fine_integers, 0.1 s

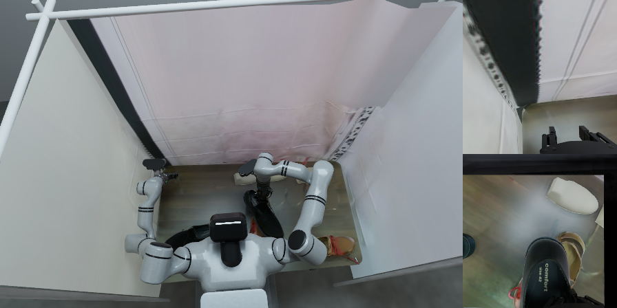R 285 -166 181, -10 -5 -99, 50 -87 -1, 8. L 470 280 152, 55 -9 -83, -15 -99 1, 42. Camera -141 -5 1459, 47 -2 -88, -8 -100 -2
28500,-16592,18056,30109,7995,-1677,831,47023,28021,15160,29528,-2177,8893,4154

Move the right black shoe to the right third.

28038,-19419,17950,29684,9129,-1690,0,47022,28019,15159,29537,-2175,8887,4086
